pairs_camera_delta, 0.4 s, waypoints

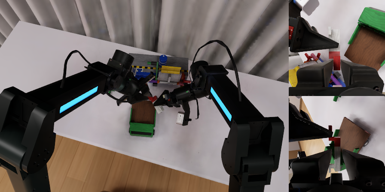R 49 28 702, -81 32 49, 54 7 84, 21. L 16 2 701, 63 28 73, -72 55 42, 13. Camera 763, 0 -39 -92

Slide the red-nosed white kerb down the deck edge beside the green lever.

R: position x=+18 y=-7 z=-11 grip=+1 | L: grip=-13
